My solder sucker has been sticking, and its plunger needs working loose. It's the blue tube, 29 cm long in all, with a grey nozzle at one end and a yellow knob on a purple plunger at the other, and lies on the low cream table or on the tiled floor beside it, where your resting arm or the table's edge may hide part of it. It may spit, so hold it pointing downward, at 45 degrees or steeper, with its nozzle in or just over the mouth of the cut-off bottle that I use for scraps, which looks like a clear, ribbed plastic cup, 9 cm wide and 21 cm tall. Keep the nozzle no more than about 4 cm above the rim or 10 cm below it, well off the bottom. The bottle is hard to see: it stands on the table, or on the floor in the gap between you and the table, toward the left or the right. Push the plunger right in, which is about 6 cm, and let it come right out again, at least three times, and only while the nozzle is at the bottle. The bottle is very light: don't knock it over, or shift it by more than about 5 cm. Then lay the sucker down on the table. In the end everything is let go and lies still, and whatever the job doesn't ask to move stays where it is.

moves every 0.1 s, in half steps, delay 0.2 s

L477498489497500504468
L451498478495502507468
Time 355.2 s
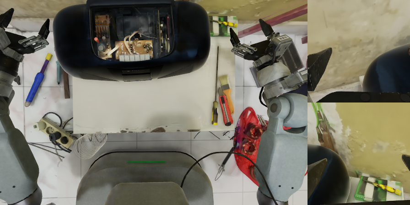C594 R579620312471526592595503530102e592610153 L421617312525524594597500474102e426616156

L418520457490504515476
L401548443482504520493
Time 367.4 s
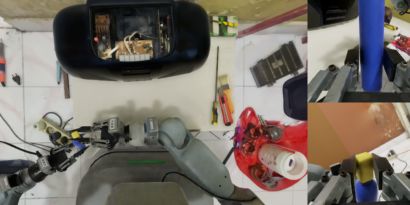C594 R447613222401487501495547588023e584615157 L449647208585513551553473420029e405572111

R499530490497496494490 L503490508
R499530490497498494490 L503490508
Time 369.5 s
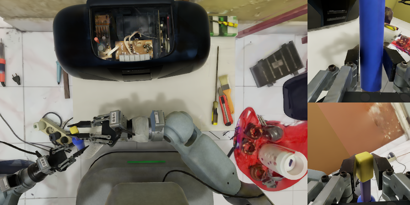C594 R450608225401488501495546589023e586615161 L448647208584513552553473420029e405572111

R489550475496498497490 L506494499
R492532485495498495490e506498503 L506494499
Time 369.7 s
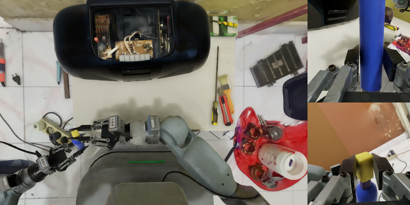C594 R448613223401487501495547588023e585615159 L448647208584513552554473420029e405572111

R504504500497498494490e516496512 L508492503
R514478514497498494490 L508490503
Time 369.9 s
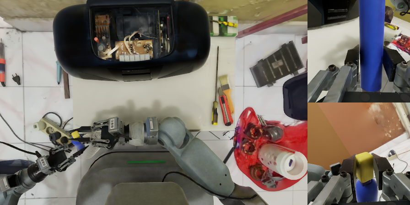C594 R448614222401487501495547588023e586615159 L448647208584513552554473420029e405572110

R522446534 L506490503
R523428544 L502496502
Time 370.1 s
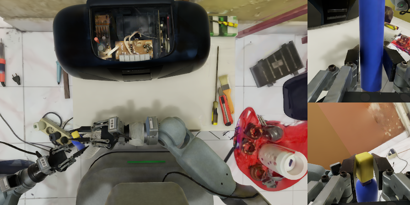C594 R449612223401489500495548588023e587614161 L449646208585513552553473420029e405572110

R521436540
R518448532
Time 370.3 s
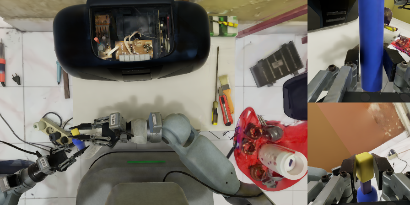C594 R451605227401489500495549587023e588614163 L449646209585512551553474419029e405572111

R510476517 L500504498
R505494505 L500504498
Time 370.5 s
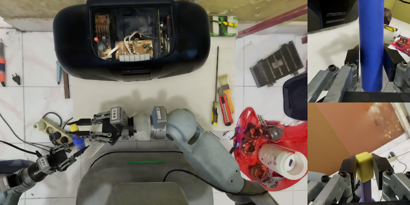C594 R453599231401489500495549587023e589614165 L449645209585512551553474419029e405572111

R492528487 L498504498
R485554472 L498504498
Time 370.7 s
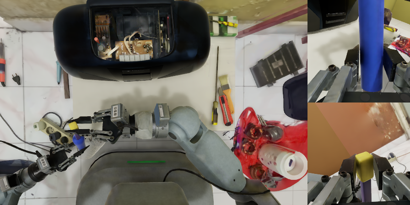C594 R453598231401489500495548587023e589614165 L450645209585511551552474419029e405572111

R474584455
R472598447
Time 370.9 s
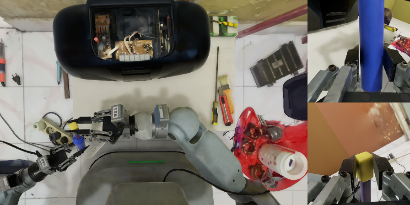C594 R452601229401488501495547588023e588614164 L449646208585512552553473419029e405572111

R474590453495498495490 L502496500
R481576462495498495490 L504494502
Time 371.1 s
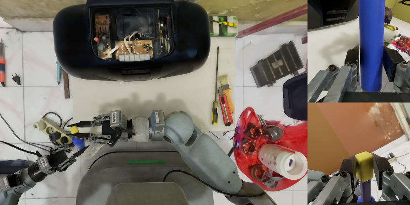C594 R450608225401487501495546589023e588614162 L449647208585513552553473420029e405572111

R489548477496498497490 L504492502
R494532485496498497490 L506492501
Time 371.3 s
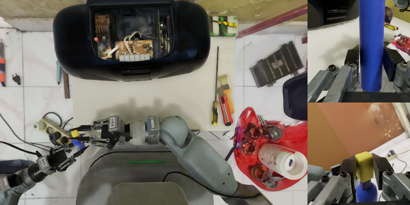C594 R448613222401488501495547588023e587614160 L448647208584513552553473420029e405572111

R504502502497498494490 L506490503
R512478517497498494490 L506490503
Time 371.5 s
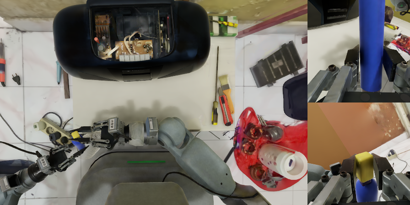C594 R448614222401487501495547588023e586614160 L448647208584513552554473420029e405572111

R522444534 L506490503
R526428545 L504492503
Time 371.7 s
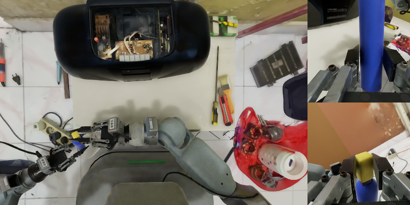C594 R449612223401489500495548588023e587614161 L449647208585513552553473420029e405572111

R523438540 L502496504
R516452530
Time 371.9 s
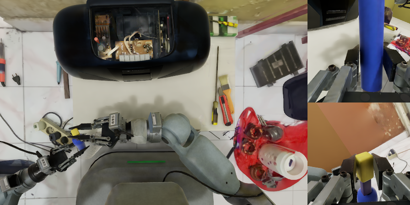C594 R451604227401489500495549587023e588614163 L449646208585512551553474419029e405572111

R508478515
R503496506
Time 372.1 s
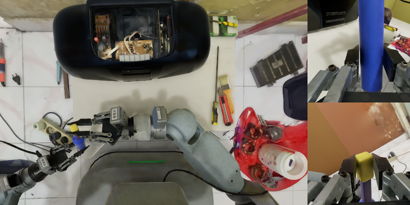C594 R453599230401489500495548587023e589614165 L449646209585512551553474419029e405572111

R502502502
hold
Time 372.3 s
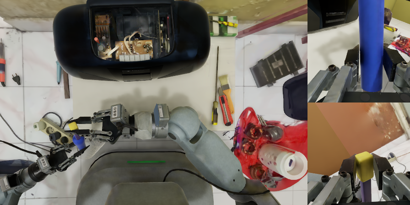C594 R453598231401489500495548588023e589614166 L450646209585512551553474419029e405572111

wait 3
R500502502500500500540
R500502502500500500540
R500500502500500500539
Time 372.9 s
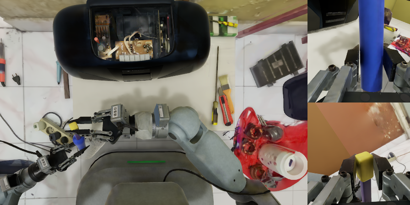C594 R453599231401490500495548588026e589614166 L449646209585512552553474419029e405572111

R500498500500500500520
R500498500500500500506
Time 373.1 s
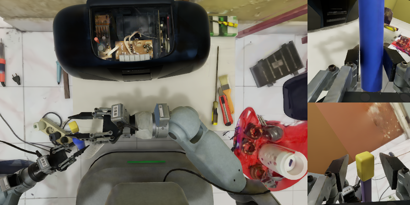C594 R453599231401490500495548587059e589614166 L449646209585512552553474420029e405572111

hold
hold
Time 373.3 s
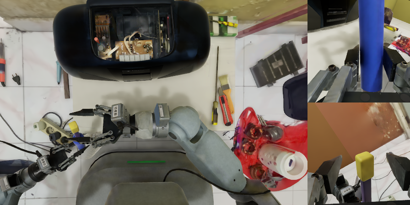C594 R453599231401490500495548588065e589614166 L449646209585512552553474420029e405572111

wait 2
R520502500
R540502501
R578490509
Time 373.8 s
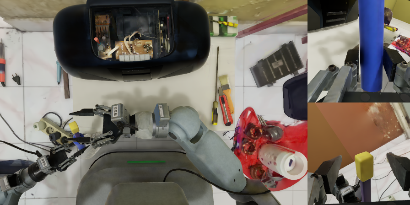C594 R454599231401490500495548587065e590614165 L449646209585512552553474419029e405572111

R605472516 Le484488504
R574430513502504504500 L509482507500500504490e482474500
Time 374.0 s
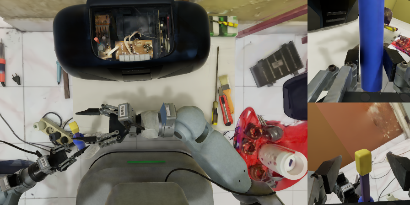C594 R461598232401490500495549587065e595611164 L449646209585512552553474419029e404572111

R531392504501506508500 L518464516501502508490
R520386484500500504500 L529470525507506521490
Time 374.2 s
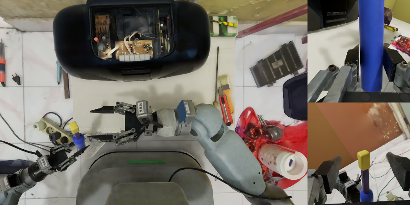C594 R471593234401490502496548587065e600609163 L450645209584513552553474420029e403570110

R531406476502496496500e550470516 L534488530510508535490
R524434483503496496500e556466530 L534496530511508539490
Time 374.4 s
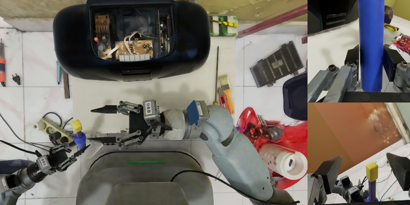C594 R472581233401487502495549587065e602607163 L452643211584518551554479418029e403567109

R511452493 L532500528513510539490
R502478498 L529506527513512539490
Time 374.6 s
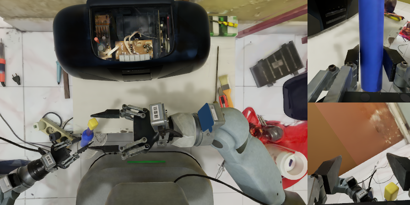C594 R475574232401489501495549587065e606605165 L455644214582529549553490416029e403566108

R500492500e531478524 L529510527511512539490
Re540472528 L527512525510514537490
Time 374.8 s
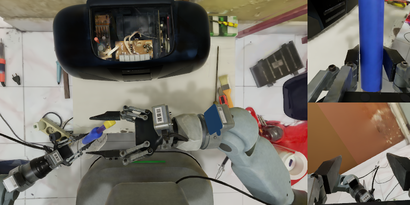C594 R475571231401489500495548588065e609603167 L458645216579540546550501414029e404565107

R500504496 L529512525510516537490
L527516527508518537490e492522517
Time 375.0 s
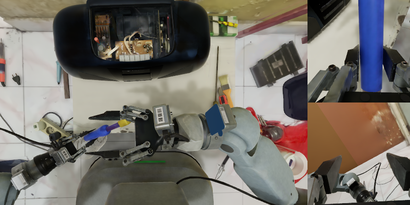C594 R476571232401489500495548588065e612601169 L460648218575550544545511411029e404565108

Re520484516 L530516529506518536490e485526526
Re529476521 L528518531504518536490
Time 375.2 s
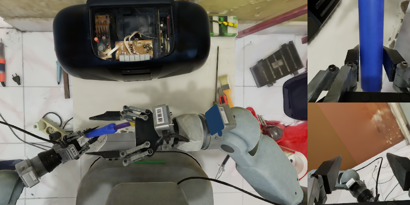C594 R475571231401489500495548588065e613600171 L462651220569560541538518409029e403567109

L530520529502520536490
L530520529498522536490
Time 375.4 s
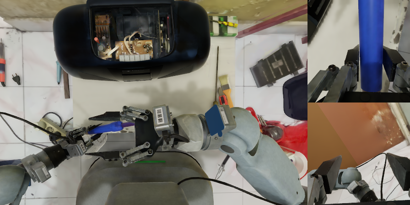C594 R476571231401489500495548588065e615599171 L463654223562569537529524407029e401570113

L527522527496522535490
Re522480519 L526522529492520533490
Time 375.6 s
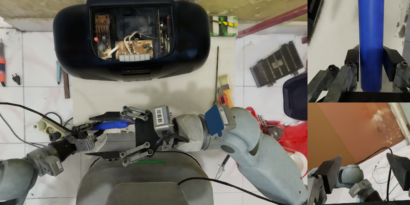C594 R475571231401489500495548588065e615598172 L464656225556576533522526406029e398573117

Re525478521 L523524527488518534490
L520518530489514529490
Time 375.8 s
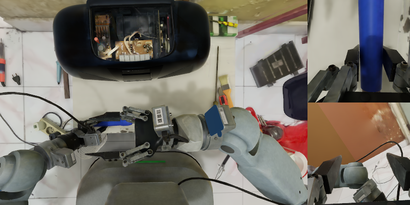C594 R475571231401489500495548588065e617597173 L466660227545585525510524403029e392580130

L515516528489512525490
L507520525488508520490
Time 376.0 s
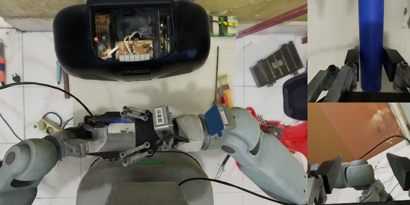C594 R475571231401489500495548588065e618596174 L468662230536591520503520402029e390587141

L503522526492504515490e518544566
Re516484514 L502528516495502507490e521530526
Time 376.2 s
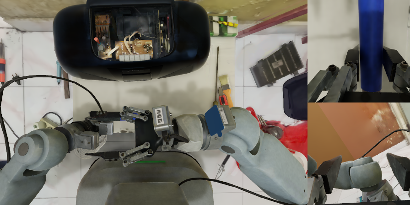C594 R475571231401489500495548588065e618596174 L468664233529594514498516401029e391592150

Re516484514 L503528506
L498524500
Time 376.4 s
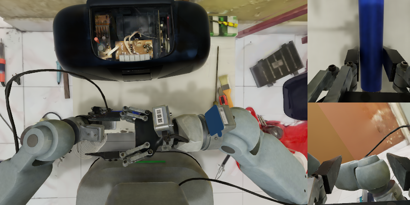C594 R475571231401489500495548588065e619595175 L469666235527596513498514401029e392595154

L500516498
L502510498
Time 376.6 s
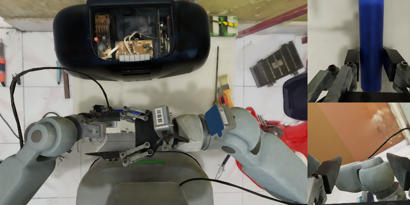C594 R475571231401489500495548588065e620594176 L468669235527596512498513401029e393596155

L502506498
L502506496
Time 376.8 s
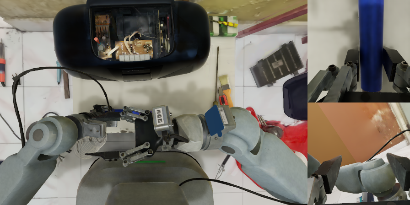C594 R475571231401489500495548588065e620594176 L468669235527596512498514401029e393596155

L500504496
L500504496
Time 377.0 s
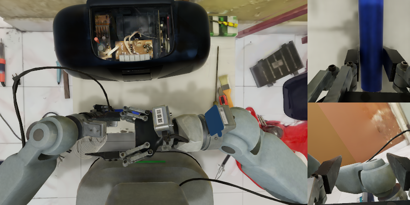C594 R475571231401489500495548588065e620594176 L468669235527596512498513401029e393596155

L500504496
L500504496
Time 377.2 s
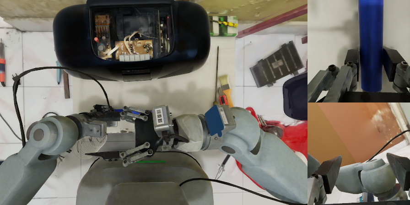C594 R475571231401489500495548588065e620594176 L469669235527595513497514401029e393596155

L500504496
L500504496500500502540
L500504496500500502540
L500502496500500500538
L498498502500500500519
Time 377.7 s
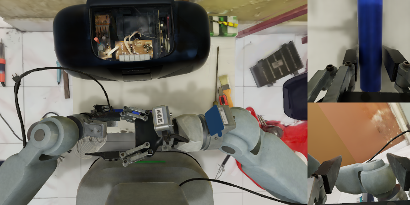C594 R475571231401489500495548588065e620594176 L469670234526596512497513401051e393596154

L498498502500500500505
hold
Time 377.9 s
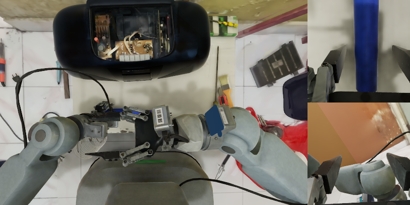C594 R475571231401489500495548588065e620594176 L469670234527596512497513401069e393596154

hold
hold
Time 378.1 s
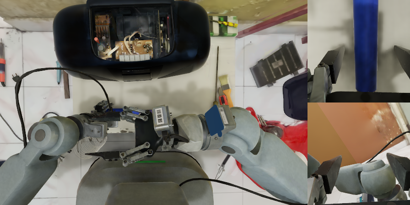C594 R475571231401489500495548588065e620594176 L469670234527596512497513401070e393596155

L498490500
L496482498
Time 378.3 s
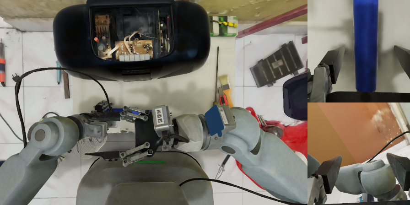C594 R475571231401489500495548588065e620594176 L469670235526596512497513401070e393596155

L491462495
L487446491
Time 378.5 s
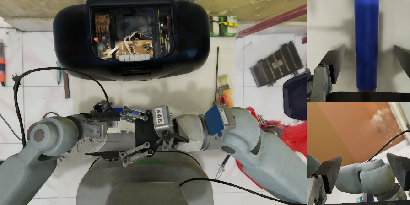C594 R475571231401489500495548588065e620594176 L468668235526596513497514401070e392595155

L485426492
L483414490
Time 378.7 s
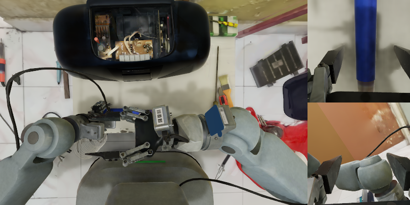C594 R475571231401489500495548588065e620594176 L466663234526596512497513401070e390593155

L485426494
L489444495
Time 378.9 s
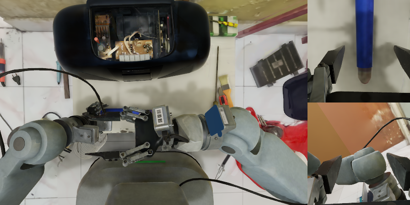C594 R475571231401489500495548588065e620594176 L465655233526596512497513401070e388590155

L495472495e481478508
L500490498e487486508
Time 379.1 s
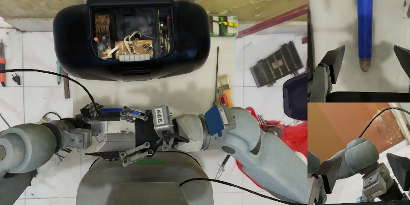C594 R475571231401489500495548588065e620594176 L463649232526596512497513401070e385588155

hold
hold
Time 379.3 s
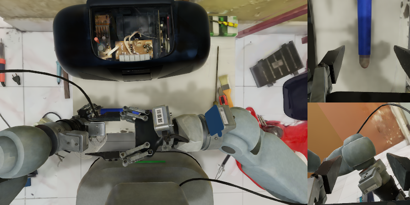C594 R475571231401489500495548588065e620594176 L463648232526596512497514401070e384587156

hold
hold
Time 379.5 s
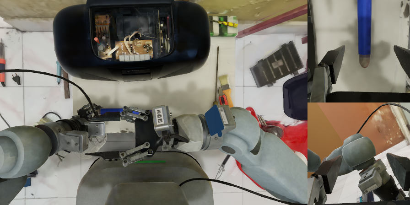C594 R475571231401489500495548588065e620594176 L463648232526596512497514401070e384586156

hold
hold
